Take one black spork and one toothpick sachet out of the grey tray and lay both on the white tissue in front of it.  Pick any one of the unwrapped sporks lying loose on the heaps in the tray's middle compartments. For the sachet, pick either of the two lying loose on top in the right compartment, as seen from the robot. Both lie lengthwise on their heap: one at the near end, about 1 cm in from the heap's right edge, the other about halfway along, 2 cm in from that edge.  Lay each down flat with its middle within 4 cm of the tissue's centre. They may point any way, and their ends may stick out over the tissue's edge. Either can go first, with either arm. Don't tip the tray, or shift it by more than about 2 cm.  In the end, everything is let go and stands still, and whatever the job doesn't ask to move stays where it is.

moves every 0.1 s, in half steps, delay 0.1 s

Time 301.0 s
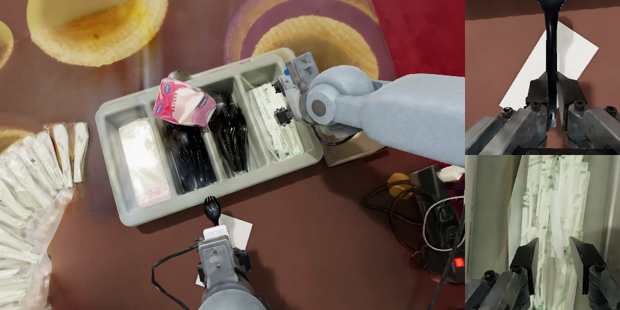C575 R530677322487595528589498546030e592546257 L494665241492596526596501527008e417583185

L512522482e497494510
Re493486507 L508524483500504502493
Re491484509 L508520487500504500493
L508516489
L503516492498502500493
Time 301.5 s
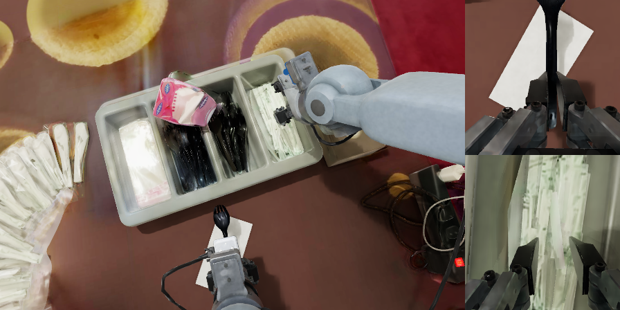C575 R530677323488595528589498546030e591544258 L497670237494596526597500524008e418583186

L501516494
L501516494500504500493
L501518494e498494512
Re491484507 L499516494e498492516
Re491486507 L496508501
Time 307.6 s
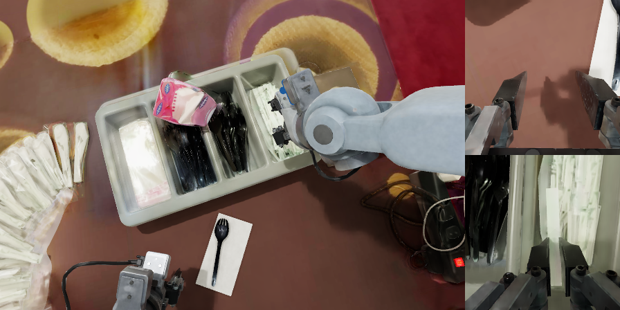C575 R525665303490596528591497541010e598534259 L462673230504597526599500486048e389556173

R465500424498510502491 L466480503
R467500426498512502491e505534489 L470480504
R463500426498512502491e502538488 L474482502
R465500426499514504491 L479486505
R463500426499516504491 L484490504
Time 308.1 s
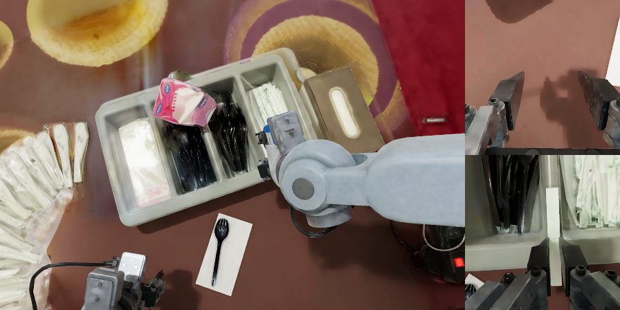C575 R520665287494596529595497531010e598540257 L454670230503597525599500486049e385550169

R463500426498514502491 L486490504
R463498426498514502491 L492494503
R465498428498514502491 L499496504
R465500428498514502491e482546486
R465500428498516502491e480550485
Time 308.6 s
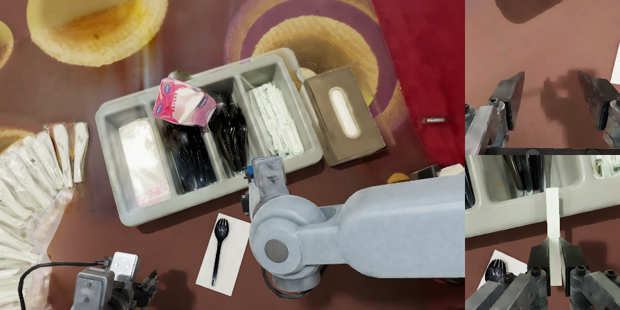C575 R513665270498595530599497516010e592547256 L452668230503597526599500486049e384548168

R463502424499516504491
R463500428501514504491 Le497490510
R466506430498514502491 Le498490512
R466512430498514502491
R468516434500514502491
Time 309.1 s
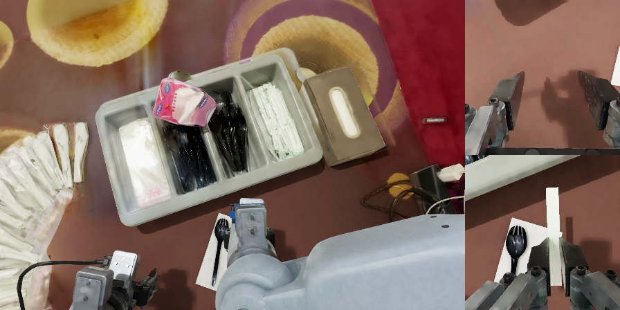C575 R505666251502596529600498500010e584559252 L452668231503597526599500486049e384547170

R473530441500512502491
R477542449500510502491
R484542458500510500491
R490526475498506500491
R492524489500506500491
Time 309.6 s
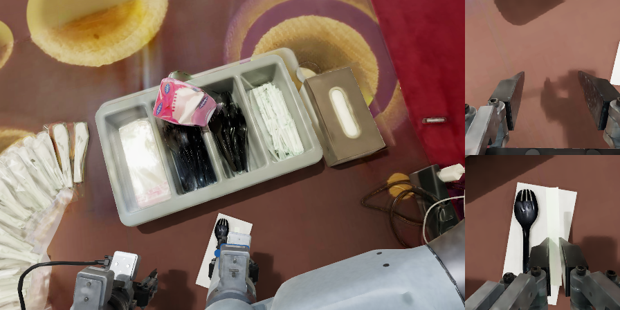C575 R501674239504596529600499491010e576568248 L452668231503597526599500486049e384547170

R493528493500506500491
R491528491500506502491
R493524495e502528473
R492518497500504502491e502528473 Le497492510
R495510497 Le497492510
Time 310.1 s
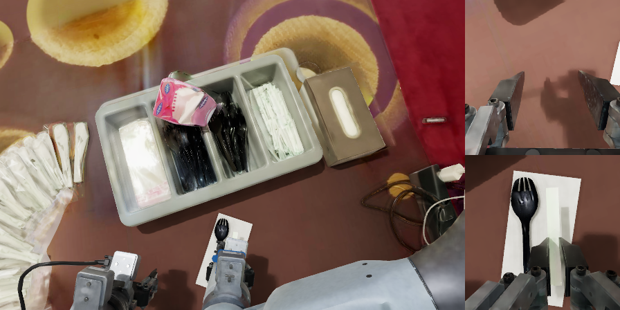C575 R499680236505596528599499487010e574573244 L452668231504597526599500486049e384547170

R496510503
R494512503
R494514501
R494514501e501518482
R496510501e503518481
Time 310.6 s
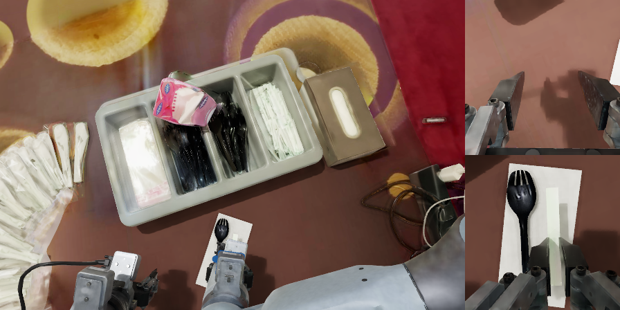C575 R499683236505596528599499486010e574575241 L452668231504597526599500486049e384546171

R498506500
R497500505
R497498507
R497498505
R497498505
R497500505
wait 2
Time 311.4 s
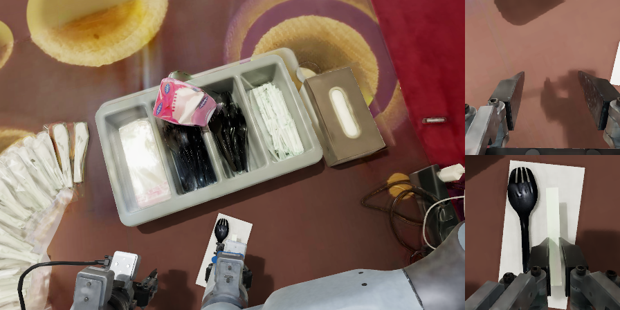C575 R499684236505596528599499486010e575577239 L452668231503597526599500486049e384546171

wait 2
R500516502
R500530502
R504530497
R501526496
R501522496e501520478
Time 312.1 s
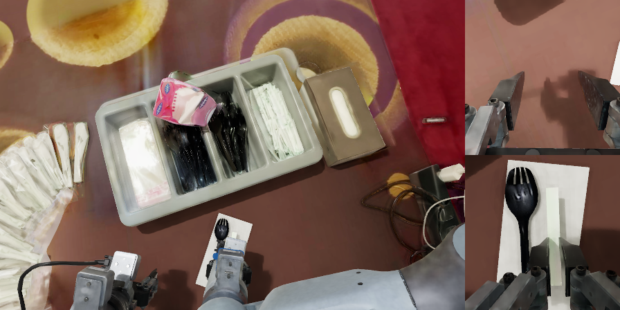C575 R499688237505596529599500485010e574579238 L452668231503597526599500486049e384546171

R501520494e503520475
R503518493
R502516498
R500516498
R497516496
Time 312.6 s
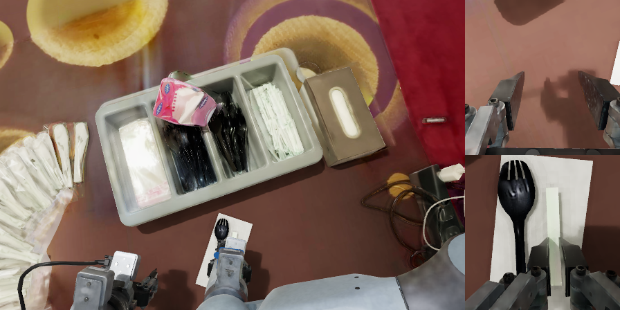C575 R499693237505596529599499486010e575582234 L452668231503597526599500486049e384546171

R499512496
R499506496e502510486
R499502494e502510488
R503502493
hold
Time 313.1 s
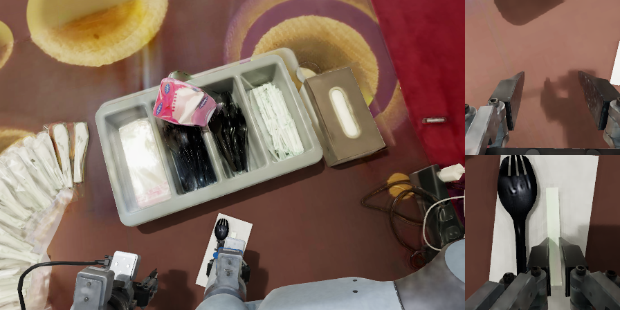C575 R498694237505596529599500486010e575583232 L452668231503597526599500486049e384546171

hold
hold
R500500498500500498514
R500500498500500498512
R498500498500498500510
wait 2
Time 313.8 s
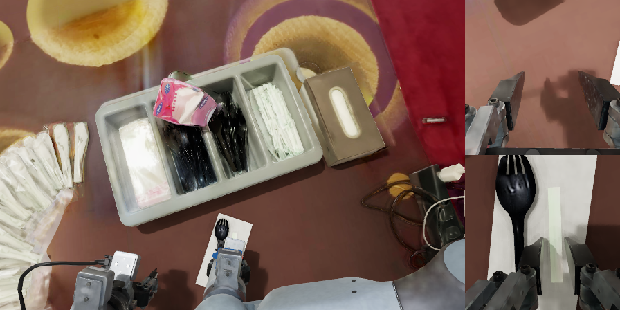C575 R499694237505596528599499486021e574583232 L452668231503597526599500486049e384546171

hold
hold
R500464500500500500513
R500428502500500500513
R495412507500500502540
R495412509501500504535
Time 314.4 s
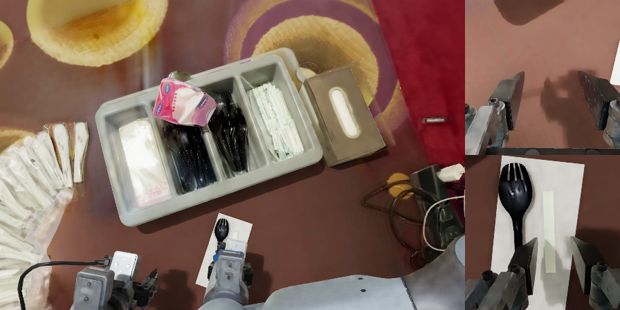C575 R500684236506596528599498486043e577580235 L452668231503597526599500486049e384546171

R497432508502500502527e518482516
R499448506502500502510e512488510
R498474500
R499490504
hold
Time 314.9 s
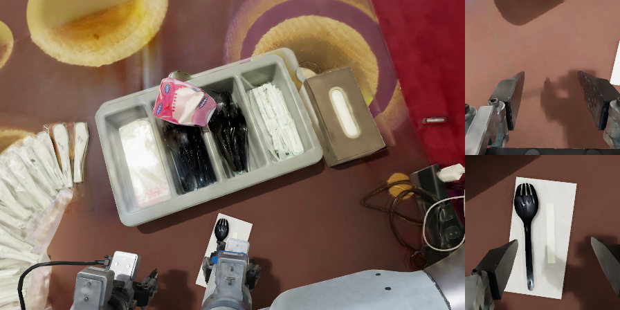C575 R500673237505596529599499487069e579577239 L452668231503597526599500486049e384546171

hold
hold
hold
hold
hold
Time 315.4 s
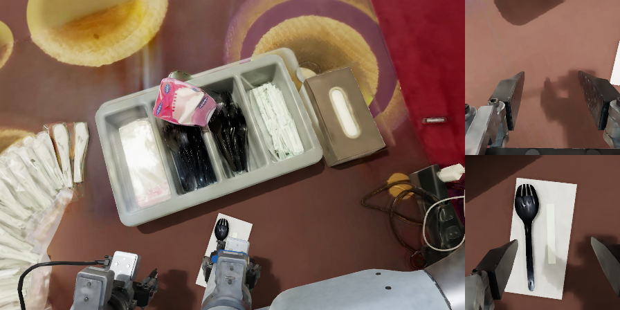C575 R500673238505596529599499486069e579577239 L452668231503597526599500486049e384546171

hold
hold
hold
hold
hold
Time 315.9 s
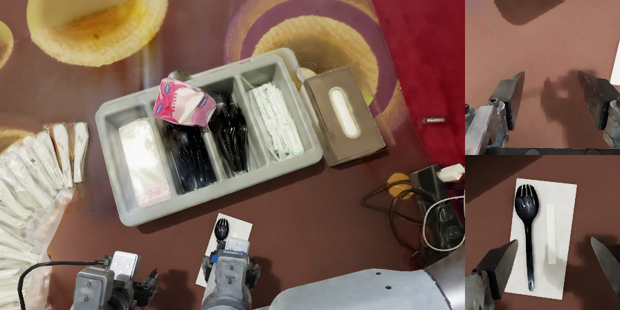C575 R500673238505596529599499486069e579577239 L452668231503597526599500486049e384546171

hold
hold
hold
hold
hold
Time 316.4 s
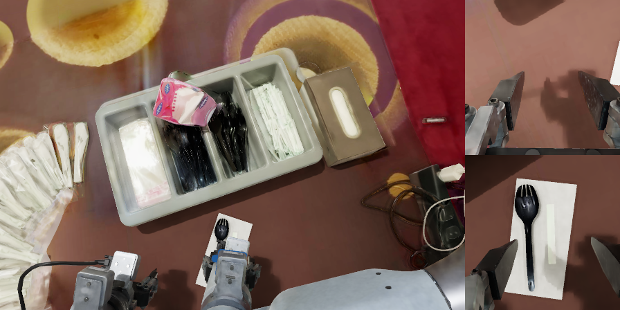C575 R500673238505596529599499486069e579577239 L452668231503597526599500486049e384546171

done
